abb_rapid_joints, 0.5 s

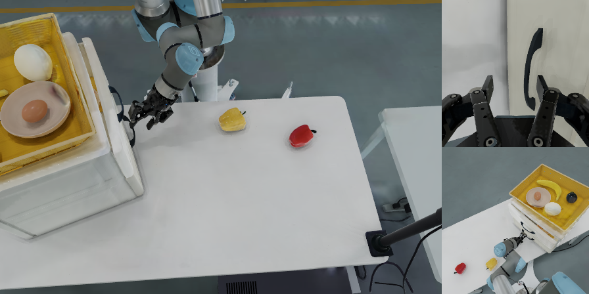R joints 136 -91 -143 -33 50 -4, 456 39 97, 48 -43 -76, 57 -51 65, 59. Camera 841 492 973, -43 -19 -88, -42 91 1
MoveAbsJ [135.8,-91.0,-143.2,-32.8,50.0,-3.6], vmax, fine, tool0;
g_MoveTo 58.6;

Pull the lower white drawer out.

MoveAbsJ [132.8,-96.8,-143.7,-24.0,50.2,-8.0], vmax, fine, tool0;
g_MoveTo 58.3;
